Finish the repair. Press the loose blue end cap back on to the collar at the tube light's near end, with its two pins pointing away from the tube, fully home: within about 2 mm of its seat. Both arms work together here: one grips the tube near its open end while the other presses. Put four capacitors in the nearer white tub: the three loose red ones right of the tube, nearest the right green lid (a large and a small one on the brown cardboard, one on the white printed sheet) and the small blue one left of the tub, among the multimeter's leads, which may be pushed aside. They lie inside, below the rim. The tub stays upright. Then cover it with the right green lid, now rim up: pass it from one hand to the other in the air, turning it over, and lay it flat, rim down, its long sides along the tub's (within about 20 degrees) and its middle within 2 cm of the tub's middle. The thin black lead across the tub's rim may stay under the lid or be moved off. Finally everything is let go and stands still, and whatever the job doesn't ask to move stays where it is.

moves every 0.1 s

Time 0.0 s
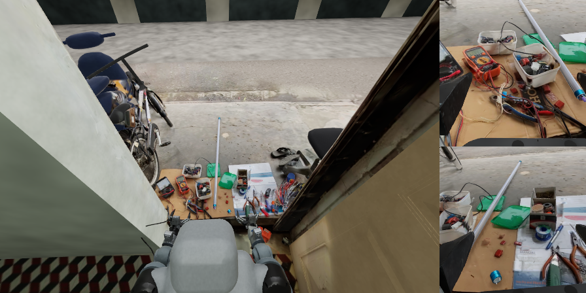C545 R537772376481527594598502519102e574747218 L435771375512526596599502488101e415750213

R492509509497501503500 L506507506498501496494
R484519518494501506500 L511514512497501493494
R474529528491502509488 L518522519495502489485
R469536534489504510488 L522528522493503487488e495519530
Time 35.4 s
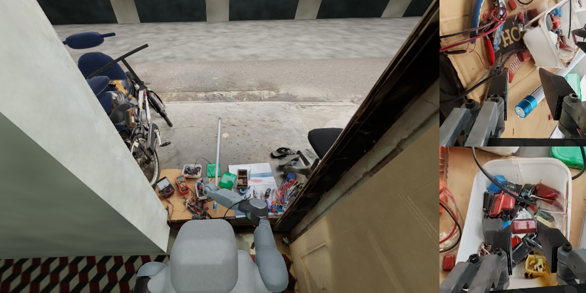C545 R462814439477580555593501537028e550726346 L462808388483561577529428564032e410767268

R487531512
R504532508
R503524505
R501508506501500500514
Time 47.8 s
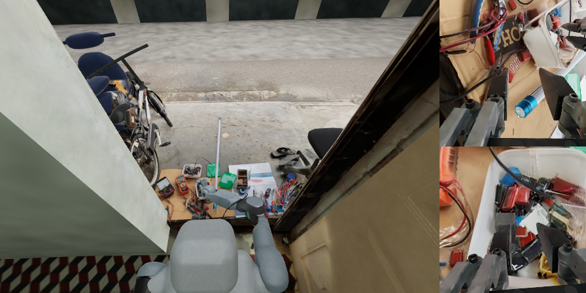C545 R460815436476581554593503536029e549724347 L462808388483561577529428564032e410767268

R516474506492527512500
R523485506490531514500
R525492506490531514500
R531499508492532513500
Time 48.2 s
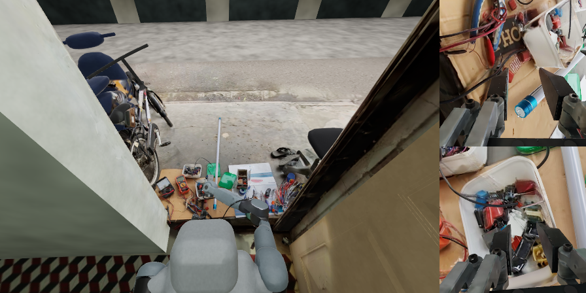C545 R469809439484583553597524491029e552728345 L462808388483561577529428564032e410767268

R530500509493532513500
R531504507493532513500
R532504508493533513500
R531506507494533513500
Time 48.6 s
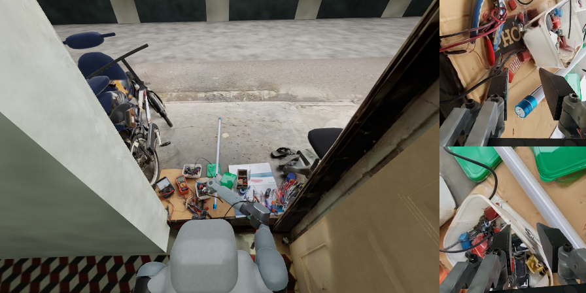C545 R482810442493586551575538446029e552733341 L462808388483561577529428564032e410767268

R529506507496533513500
R527508505496533513500
R528509505496533513500
R528509506497533512500
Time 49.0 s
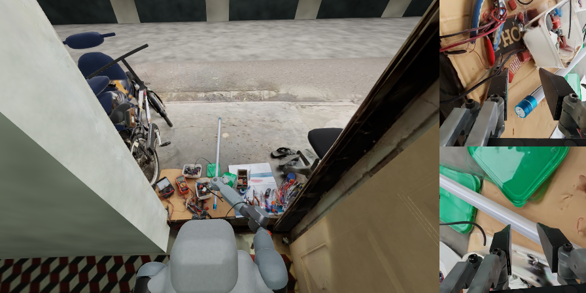C545 R494813445502587549533546417029e550738338 L462808388483561577529428564032e410767268

R528510506499533512500
R524509506500530511500
R523509504499527509500
R516505503499520507500
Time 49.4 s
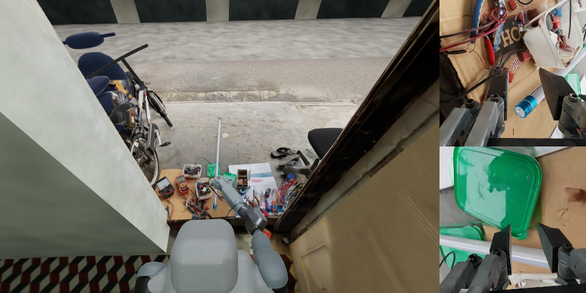C545 R504816447510588547490548413029e546741336 L462808388483561577529428564032e410767268

R511504502499514505500
R505503501500507503500
Re497504497
hold
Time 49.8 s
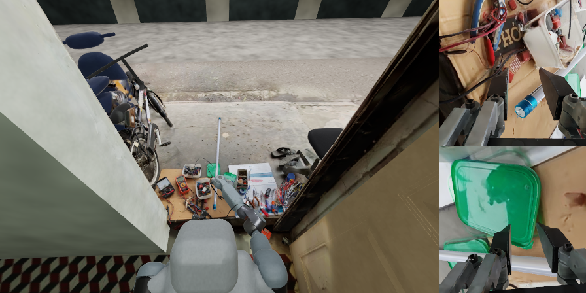C545 R507817447511588546481548414029e544741336 L462808388483561577529428564032e410767268

R498499499
R499498500
hold
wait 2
R500509502499500500494
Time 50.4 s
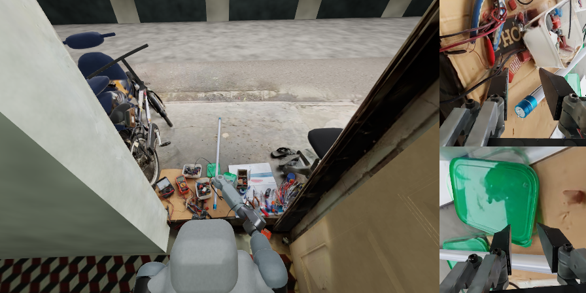C545 R506818447511588546481547414028e544742335 L462808388483561577529428564032e410767268

R500518504500500500494
R500514502500500500488e494499501 Le501500501
R501506499499500501491e502497503 Le501500501
R501516504500500500494
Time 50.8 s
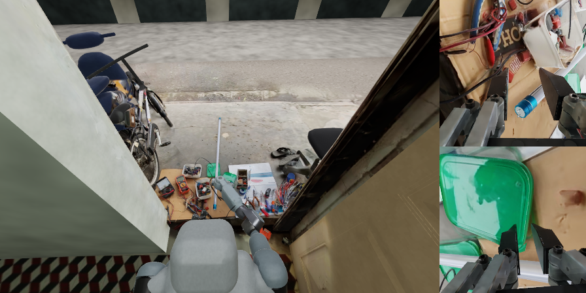C545 R506823448510588546481547414016e542741336 L462808388483561577529428564032e410767268

R503513506e493495504 Le501500501
R501509498
R503498503
R502497503
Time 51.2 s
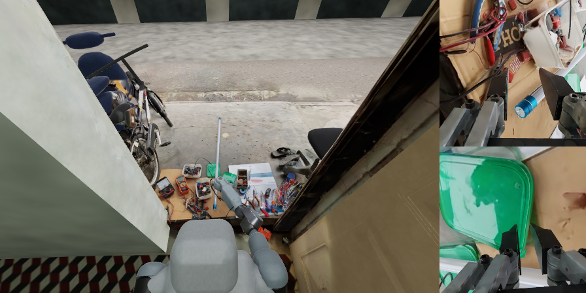C545 R506826449510588546481547414015e541740337 L462808388483561577529428564032e410767268

R502499501
R502499501
R501499501
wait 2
R501503502501498503500
R501507503501497506500
R504511502501498506500
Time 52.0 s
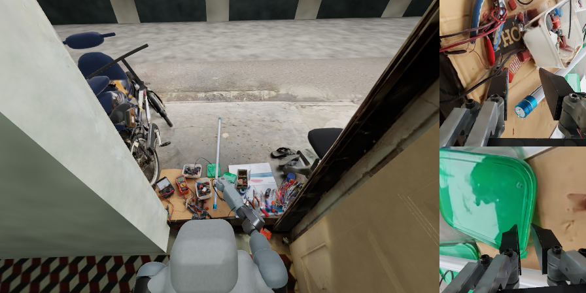C545 R506827450504588547481547414015e543741336 L462808388483561577529428564032e410767268

R501511502501498506500
R500510501500499504500
R503509501
R501507501
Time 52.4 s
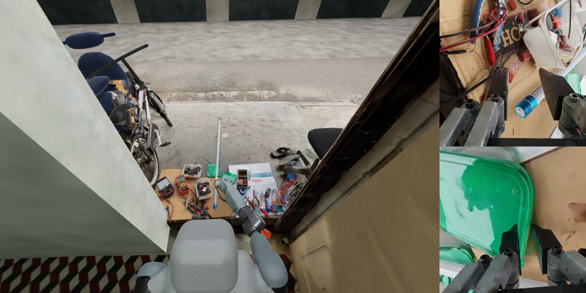C545 R507831450500588548480547414015e543742335 L462808388483561577529428564032e410767268

R498503502
R499500502500500500485
R500499501500500500485
R499499501501500500493
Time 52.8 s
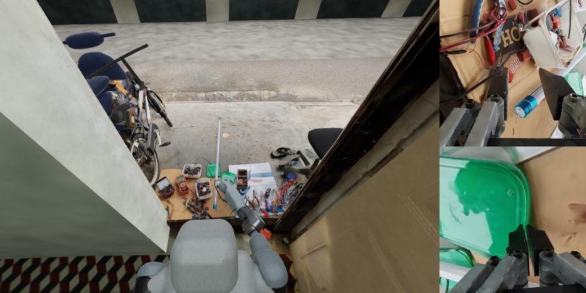C545 R507832450500588548480547414005e543742335 L462808388483561577529428564032e410767268

hold
Re503498502
Re503497503
R502498502
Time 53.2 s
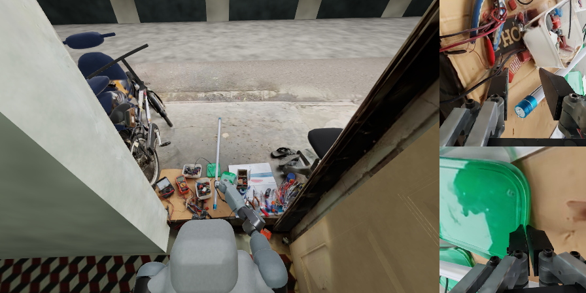C545 R506832450500588548480547414004e543742335 L462808388483561577529428564032e410767268

R501498502
R501498502
R501498501
hold
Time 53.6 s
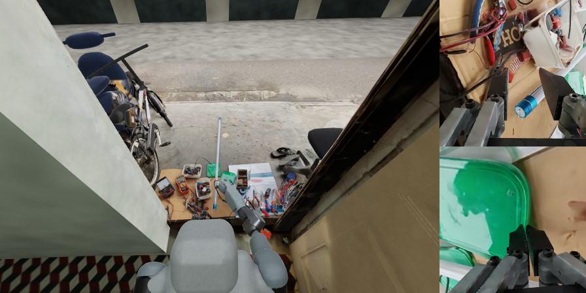C545 R506832450500588548480547414004e543742335 L462808388483561577529428564032e410767268

hold
hold
hold
R501488500 L506491501498500495500
R502476500 L511482502496501490500
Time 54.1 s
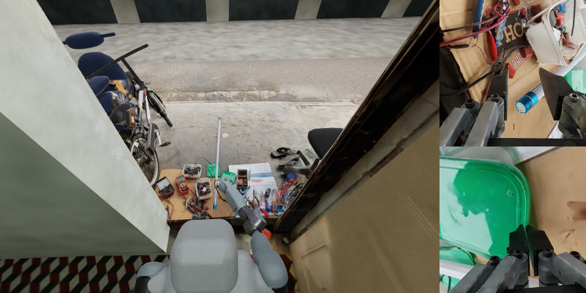C545 R507829450501588547480547414004e547743334 L464807388486565575526429566032e410767268

R502461499510494501497 L516467506495502486500e516505497
R501451497519488502497 L518462505494503483500e520506499
R502452488525486501497 L520460504494502480500
R497449485528486500497 L517459505494502482500
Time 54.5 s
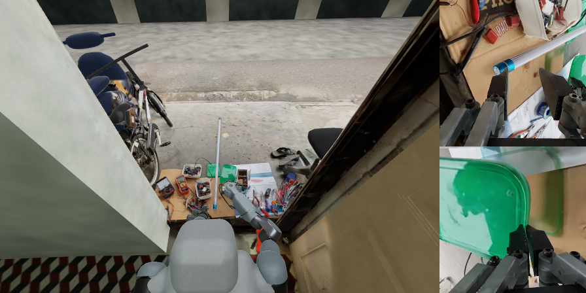C545 R511811449493571570492569429004e566750322 L473794388507574567512433573032e416768270

R498454478528487499497e539526444 L519457507495502482500
R503457477529488497497e532522442 L519458507495502482500
R509465475529490496497 L518459507494503482500e497495532
R514468475529491494497 L518459507494503482500e492493535
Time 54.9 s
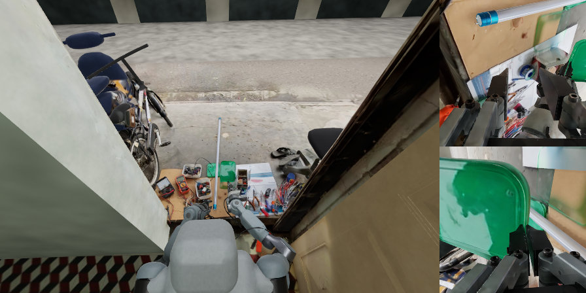C545 R514793440483536592507593465004e581757300 L483778389531576557498440580032e418768280

R516474473528491493497 L514459508494502483505
R517477472528491491497 L517461506493502483505
R520483471527492489498e516500466 L518462507493502482500e500492528
R522487471526493489498e511500471 L518463507493502482500e494490527
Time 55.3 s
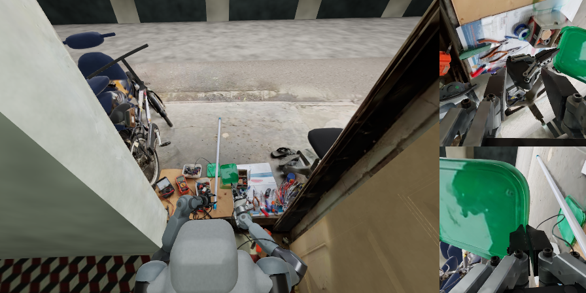C545 R520781429473497596523597509004e589756286 L492762390553571547487452587036e420766292

R527491471526493488498 L514464508493501483500
R529492472526493487498 L517464506493502482500
R530495472525493486498 L518464506493502482500e502492521
R529496472525493485498 L517464506492502482500e501491520
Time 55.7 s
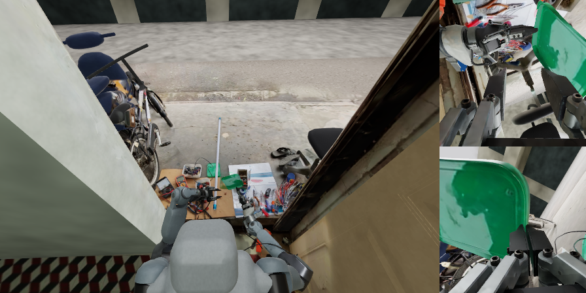C545 R529775415458467585536579549004e593755282 L501746390572559536480467592036e422763300

R529499476522494486498 L514468507493502485500
R526499480519495487498 L513472507494502486500
R521499486515496490498e497501504 L511480504496501489500e498495509
R516500491510497492498e496503503 L507486503497500493500e491495506
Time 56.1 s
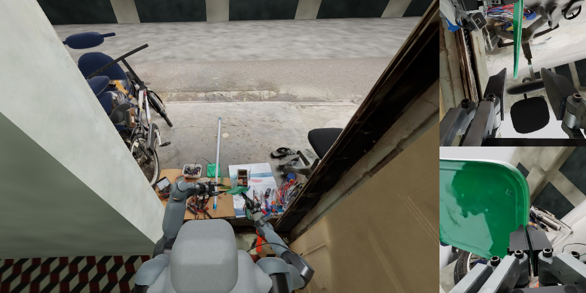C545 R537774406445456571543557570003e594754283 L506735392583547530478478595036e424761305

R509500498505499497498 L501496502
R504499501
hold
hold
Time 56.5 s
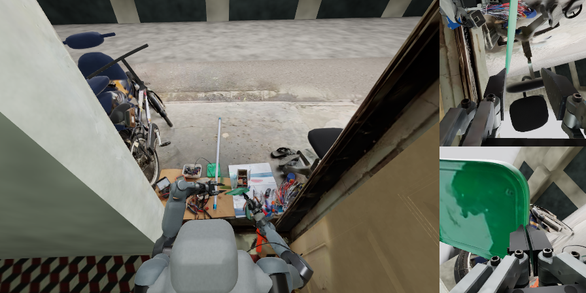C545 R538774406444455569544555571003e593754283 L507734392583546530478479595036e423760306

hold
L506502499502500502500
L511503497504499504500
L518503493506499507500
L522504491507499508500e495498501
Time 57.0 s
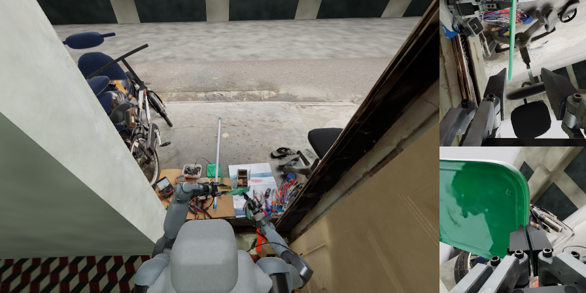C545 R538774406444454569544554572003e593754284 L511736391579550535477472593036e423761306

L524505494506500506490e498499502
L522508498504500504490
L519509502501500501488
L516510504500501500493
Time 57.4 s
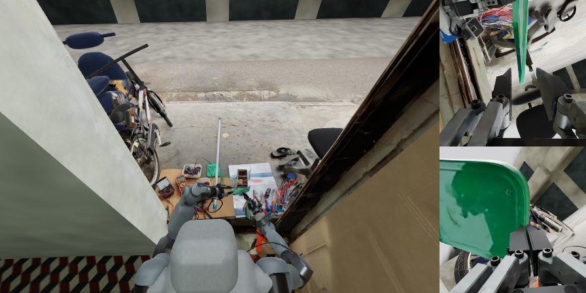C545 R538774406444454569544554572003e593754284 L520739391577552537478466592024e425761306

L510510505500500500493
L508508503
L504505501499500500480e498499502
L502503501499500501481e496498502
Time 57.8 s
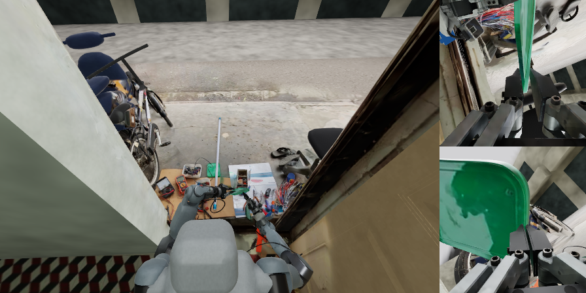C545 R538774406444454569544555572003e593754284 L523741392577552537478467592010e426761306

L499501501500500501490
L499501501500500500492
L499501501500500500492
L498501501500499500492
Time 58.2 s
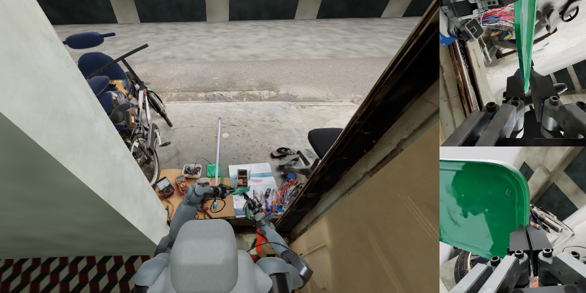C545 R538774406444454569544555571003e593754284 L523741392577552537479467592009e426761307

hold
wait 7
R500500500500500500516
R500500500500500500516
R500500500500500500513
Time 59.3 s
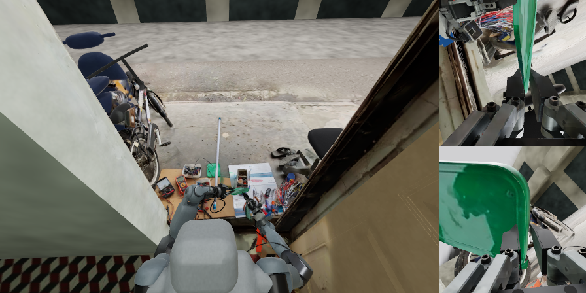C545 R538774406444454569544555572016e593754284 L522741392577552538478467592009e426761307

hold
hold
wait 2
R505504493500500500505 L496497514502500501492
R510508486500500500505 L491493529503499502492
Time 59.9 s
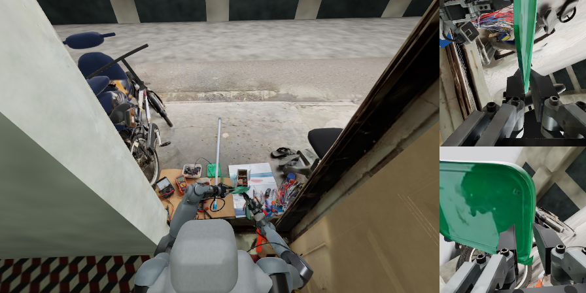C545 R539774404444454568543554572021e593754283 L521741396576552538478465591009e425760307

R517516479499501499511 L475508537511495507492
R521519474499501499508 L463524537520491512492
R520519475499500500506 L459543523521490515492
R518517478e497504484 L463547511521491514492
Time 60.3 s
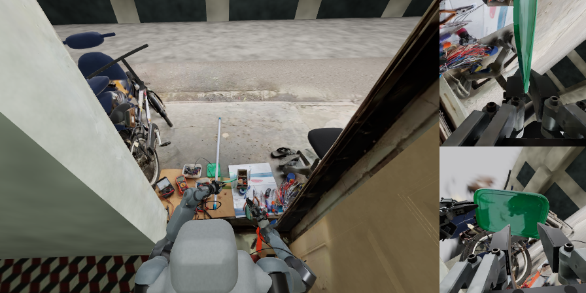C545 R546780394443454568543554572030e595754277 L506750411561549563475437573009e419762299

R514512485e496504486 L463550507520491514492
R510510489 L464551507520491514492
R505505494 L464550507521491514492
R502504498 L463555507520491514492
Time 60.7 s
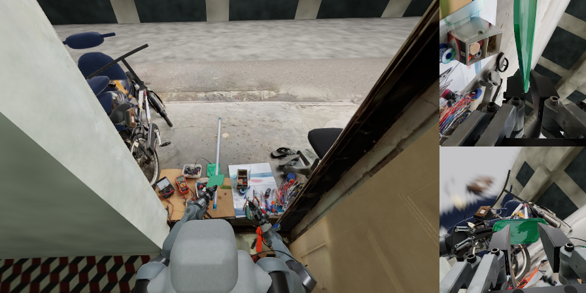C545 R549783390444454569544554572030e594755274 L489767417541532585481412543009e412766279

R501502499 L462558508519491514492
L461559509518490514492
L464562509518490515492
L469564508519490515492
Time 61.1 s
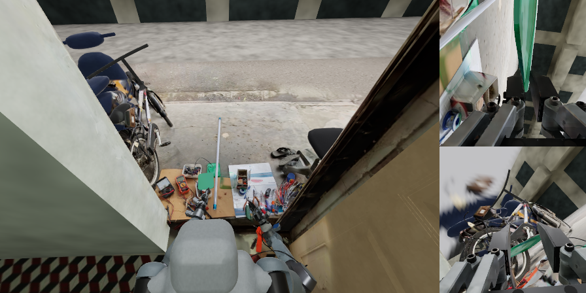C545 R549783390444454569544554572030e593755274 L474786422523508597495401509009e412768270

L479565504511494510492
L487564502503497505492
Re496503495 L494542503
Re496503495 L499532501
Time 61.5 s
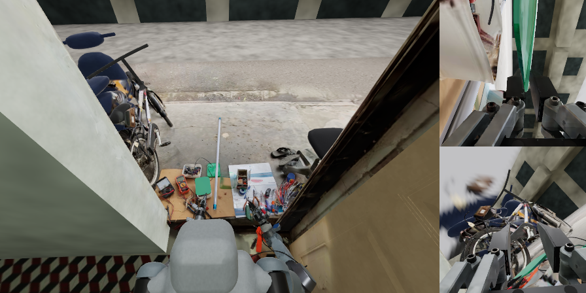C545 R549783390444454569543554572030e593756274 L468806423518502598501400501009e419769273

L501521501
L502516501e498499510
L502508500e496498507
L502502500
